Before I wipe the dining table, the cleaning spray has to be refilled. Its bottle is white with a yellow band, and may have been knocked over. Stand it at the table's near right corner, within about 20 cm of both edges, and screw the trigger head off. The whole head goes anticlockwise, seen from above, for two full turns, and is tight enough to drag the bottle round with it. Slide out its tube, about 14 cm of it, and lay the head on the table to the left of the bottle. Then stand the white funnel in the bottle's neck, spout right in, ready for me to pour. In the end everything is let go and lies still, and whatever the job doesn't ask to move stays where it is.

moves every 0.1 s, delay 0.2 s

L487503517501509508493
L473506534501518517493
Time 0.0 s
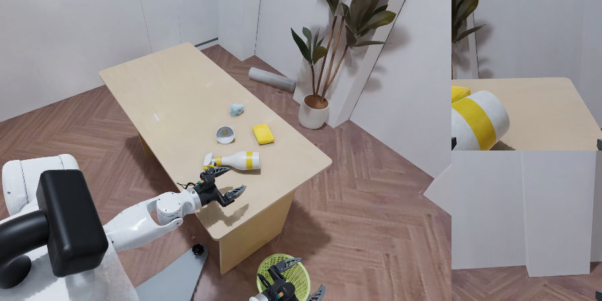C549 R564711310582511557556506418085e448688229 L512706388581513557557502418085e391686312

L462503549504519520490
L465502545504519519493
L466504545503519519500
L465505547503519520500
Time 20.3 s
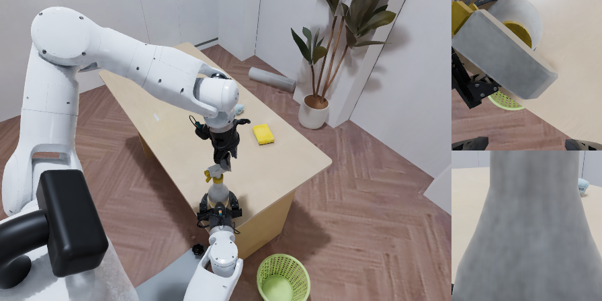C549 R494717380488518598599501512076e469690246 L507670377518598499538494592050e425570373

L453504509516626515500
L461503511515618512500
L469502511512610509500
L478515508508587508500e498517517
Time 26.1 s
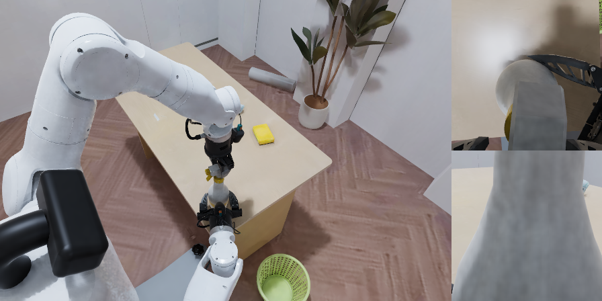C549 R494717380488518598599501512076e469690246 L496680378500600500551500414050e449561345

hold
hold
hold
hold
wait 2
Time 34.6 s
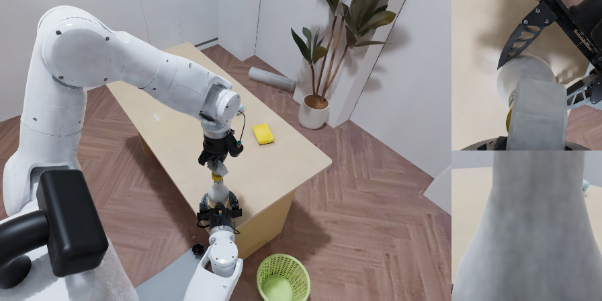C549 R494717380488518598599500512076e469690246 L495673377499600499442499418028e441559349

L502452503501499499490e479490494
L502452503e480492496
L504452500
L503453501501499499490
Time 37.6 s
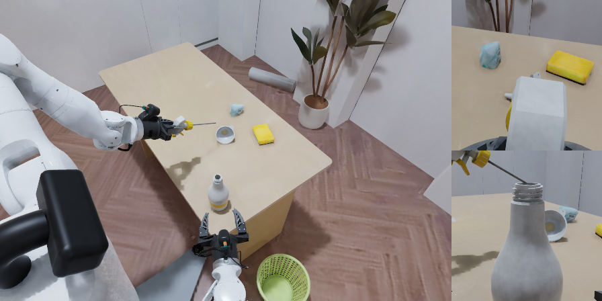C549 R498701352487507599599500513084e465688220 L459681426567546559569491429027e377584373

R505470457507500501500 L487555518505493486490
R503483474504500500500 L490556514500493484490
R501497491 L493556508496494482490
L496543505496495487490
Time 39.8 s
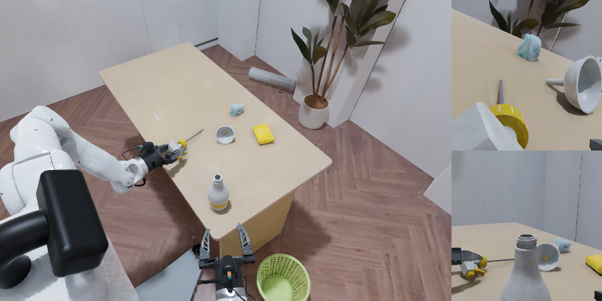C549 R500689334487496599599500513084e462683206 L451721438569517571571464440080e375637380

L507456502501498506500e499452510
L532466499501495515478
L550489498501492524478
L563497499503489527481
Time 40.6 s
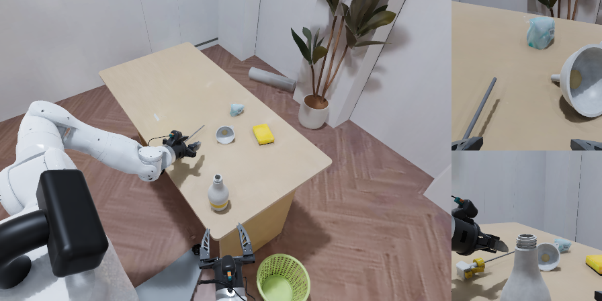C549 R500689334487496599599500513084e462683206 L471713440543541580588502452056e380639382

L525490501502498504500e524518497
L501497503
hold
hold
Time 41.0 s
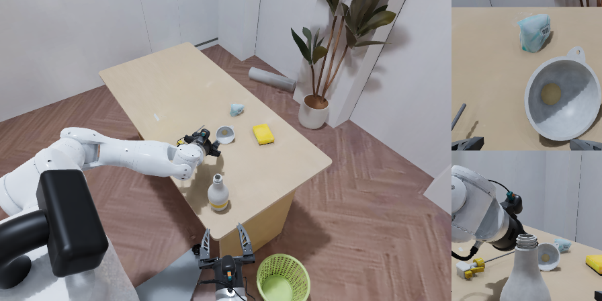C549 R500689334487496599599500513084e462683206 L486710441527545585589521460055e394657379

hold
L505510519500499500480
L511519538500499500480
L509519537500498500484
L506514528500498501493
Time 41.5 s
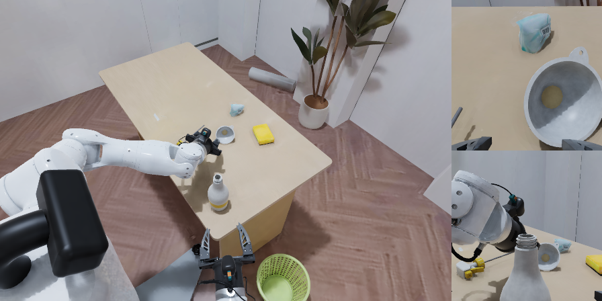C549 R500689334487496599599500513084e462683206 L488713446527545585589521460042e396658379

L506511521
L506509518
L505509517
L505509516
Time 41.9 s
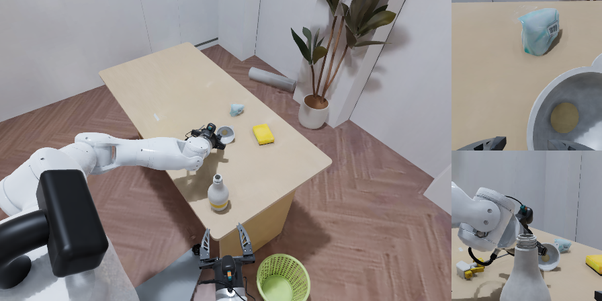C549 R500689334487496599599500513084e462683206 L491719457526545585590521462031e404661379

L503505510
L501502503
hold
hold
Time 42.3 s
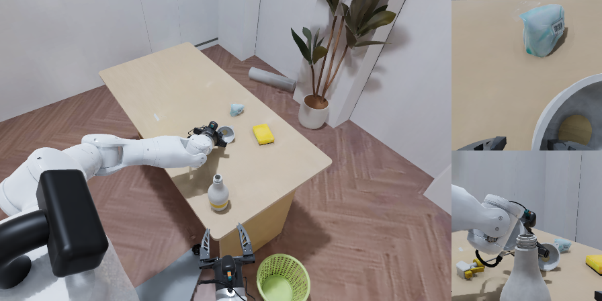C549 R500689334487496599599500513084e462683206 L492721463525545586590522462031e408662378

hold
hold
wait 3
L501500500500501499469
L500500500500500500469
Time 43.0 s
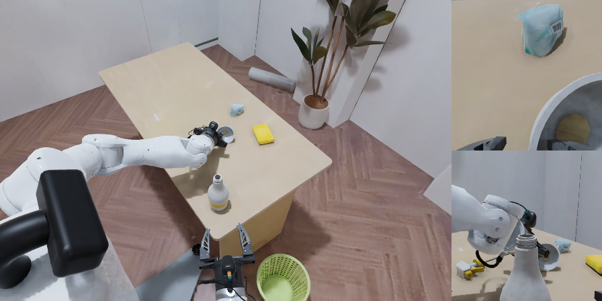C549 R500689334487496599599500513084e462683206 L492722462525545585590521462031e408662378

L498500501500500500483
hold
hold
hold
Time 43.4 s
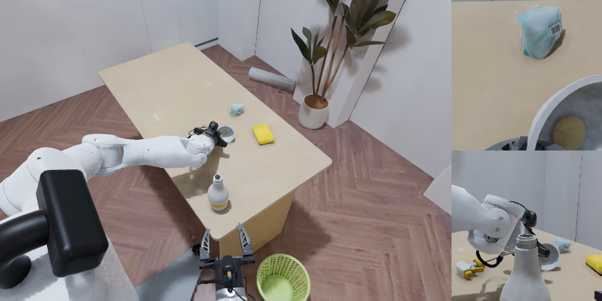C549 R500689334487496599599500513084e462683206 L492721462526545585590521461005e408662379

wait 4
L501481491498503502496
L501462482495506504496
L506451476492514506496
L507454470489521509496
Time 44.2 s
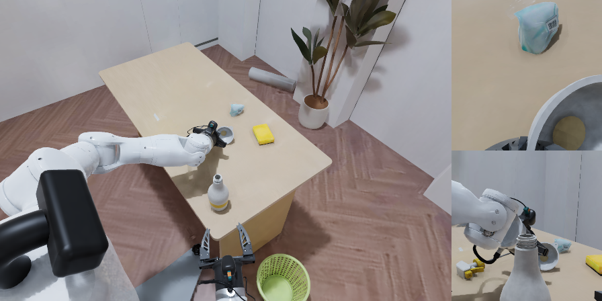C549 R500689334487496599599500513084e462683206 L491718460527549583588522458005e405659380

L506454469487523511496
L506453469487523511496
L507452470487522510496
L505453470487522511496
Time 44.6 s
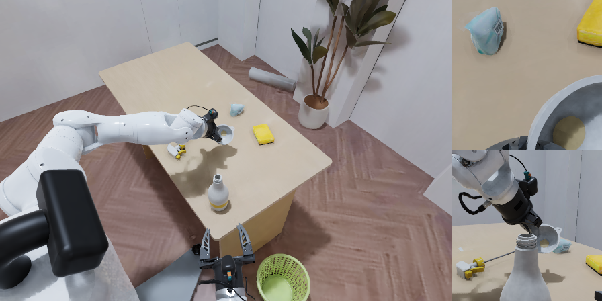C549 R500689334487496599599500513084e462683206 L493702446539569561568523430005e394644386

L505463479491517507496
L505472488495511504496
L503482488494509505496
L501480491495509505496
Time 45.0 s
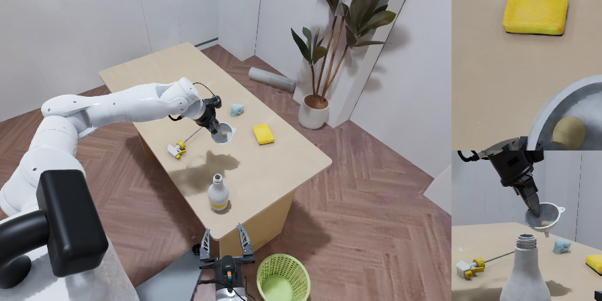C549 R500689334487496599599500513084e462683206 L495688434543583535542516411005e392633389

L501477488495511506496
L502476483493513507496
L502474476491516508496e519442500
L501471474490518510496e524442497
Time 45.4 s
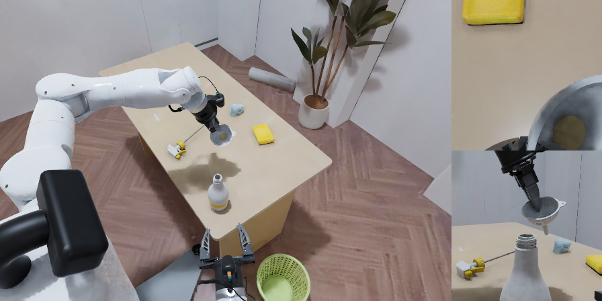C549 R500689334487496599599500513084e462683206 L495684427540589520528509404005e395618391

L500469471489521511496e530447495
L501469473490520511496
L502475467489521512496
L504478462488522512496
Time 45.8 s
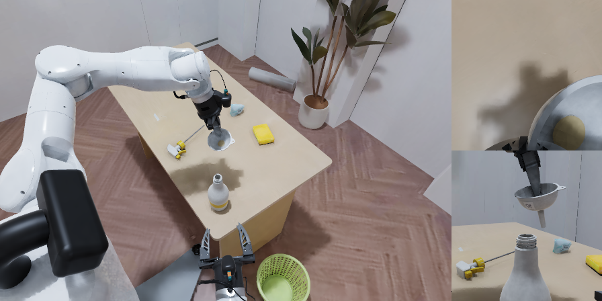C549 R500689334487496599599500513084e462683206 L496675413529596493501493400004e405600390

L504486458490519510496
L504495457492515509496e533481487
L502506463494511506496e525488490
L502513474497507504496
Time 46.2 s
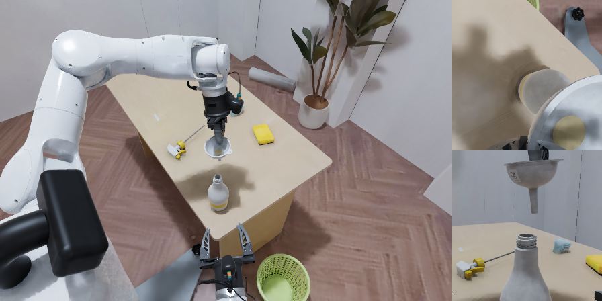C549 R500689334487496599599500513084e462683206 L497668395509595470475473407004e420589387

L500509487499503502496
L500503495
hold
L501498501
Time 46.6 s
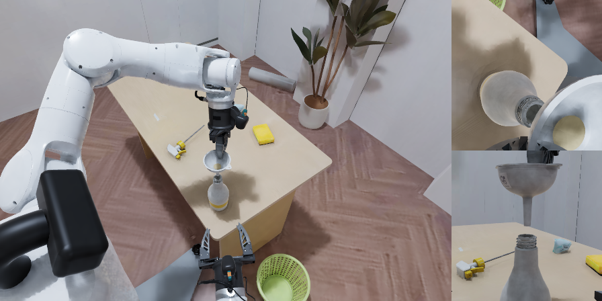C549 R500689334487496599599500513084e462683206 L497672385501594465469467411004e426587384

L501498501
L501498501
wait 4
L499503501
L498505502
L498506502
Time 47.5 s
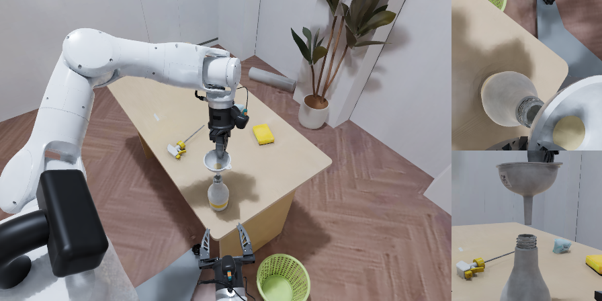C549 R500689334487496599599500513084e462683206 L498672385501594465468468411004e426587384

L498507501e505495496
L499509500e507494496
L498507501
L498507500
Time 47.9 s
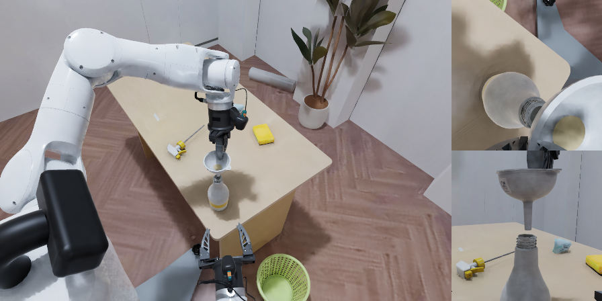C549 R500689334487496599599500513084e462683206 L498674386502594465468467411004e427587384

L499508500
L499509499
L499508499e506498497
L500508499e507497496
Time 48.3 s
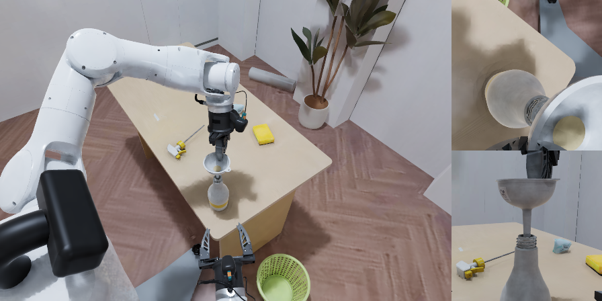C549 R500689334487496599599500513084e462683206 L497676386501594466468468411004e428586384

L499507501
L499507500
L499509500
L499508499
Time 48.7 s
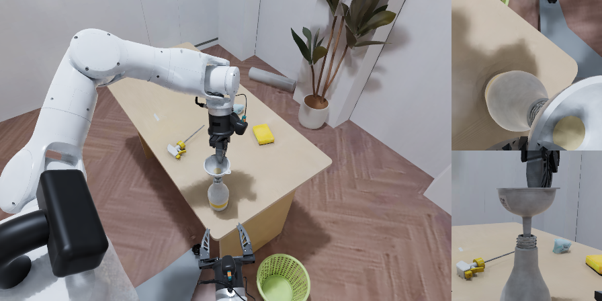C549 R500689334487496599599500513084e462683206 L497679386502594466468468411004e430586383

L499508499
L500508499e506499498
L499507499e506499497
L498507501
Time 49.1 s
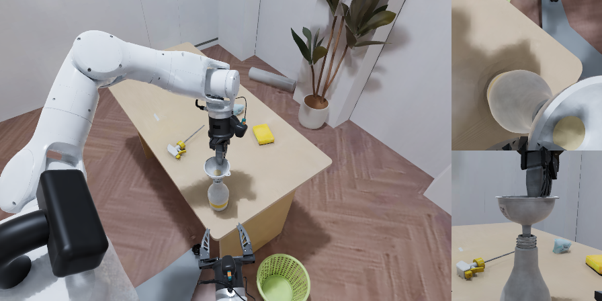C549 R500689334487496599599500513084e462683206 L497682386502594465468468411004e430587383

L500508500
L500507499
L500507499
L500507500
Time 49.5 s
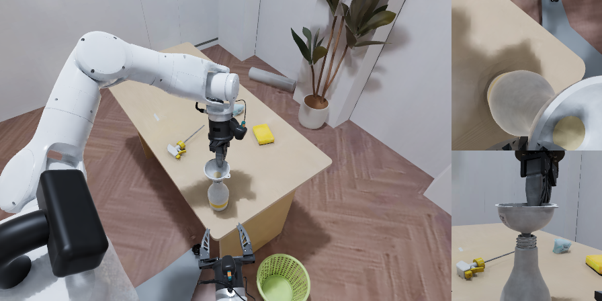C549 R500689334487496599599500513084e462683206 L497684386501594465468468411004e432587383

L499506500
L500500500
hold
hold
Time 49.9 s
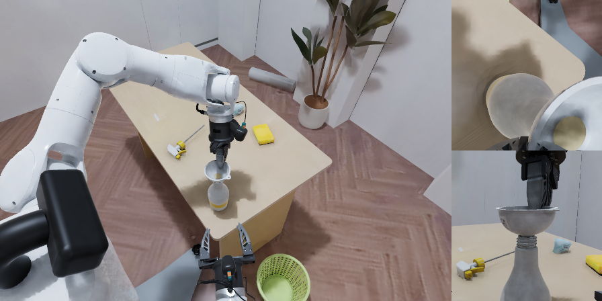C549 R500689334487496599599500513084e462683206 L498685386502594465468467411004e432588383

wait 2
L500501500500500500523
L500501500500500500523
L500501500500500500517
hold
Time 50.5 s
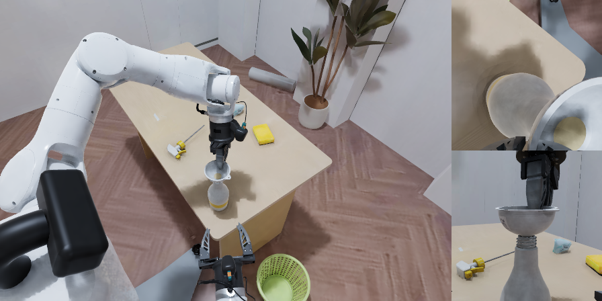C549 R500689334487496599599500513084e462683206 L498685386501594465468467411017e432588383

hold
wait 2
L500491503
L500482506
L500476510
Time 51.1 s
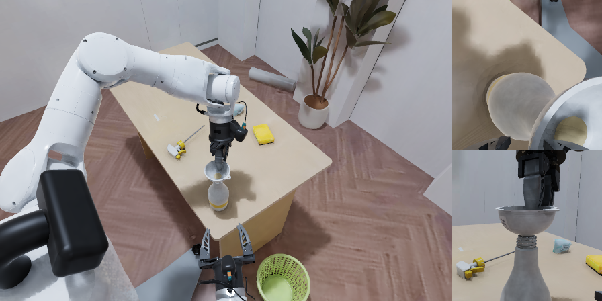C549 R500689334487496599599500513084e462683206 L497685386501594465468467411026e432587383

L499476511
L497469518500500499524
L495461524500500499524
L497474518501499499514
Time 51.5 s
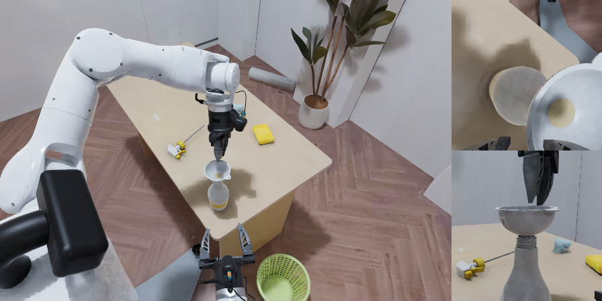C549 R500689334487496599599500513084e462683206 L497676389501593464468467411031e431584382

L500491507
hold
hold
hold
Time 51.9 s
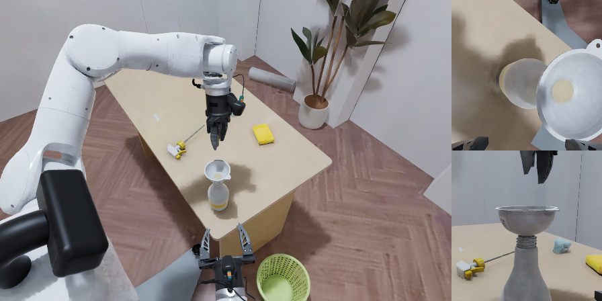C549 R500689334487496599599500513084e462683206 L496668395502594465468467411050e430582381

hold
hold
hold
hold
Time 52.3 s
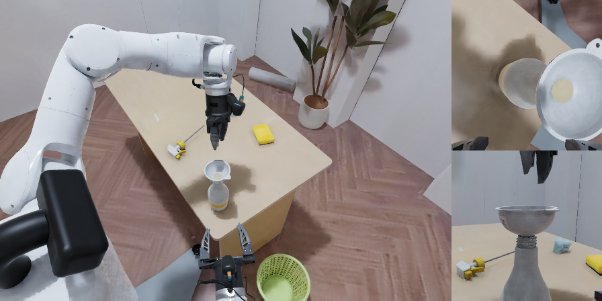C549 R500689334487496599599500513084e462683206 L496668395502594465468467411050e430582381

hold
hold
hold
hold
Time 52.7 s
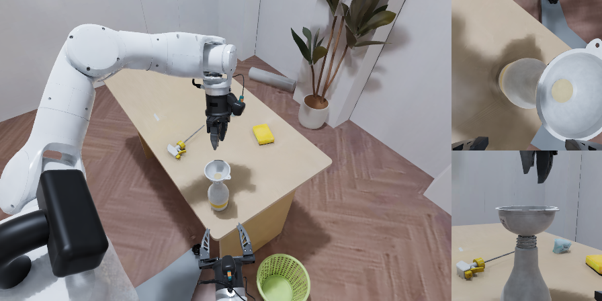C549 R500689334487496599599500513084e462683206 L496668395502594465468467411050e430582381

hold
hold
hold
hold
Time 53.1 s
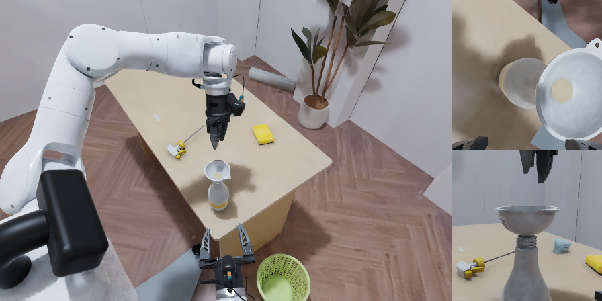C549 R500689334487496599599500513084e462683206 L496668395502594465468467411050e430582381

done
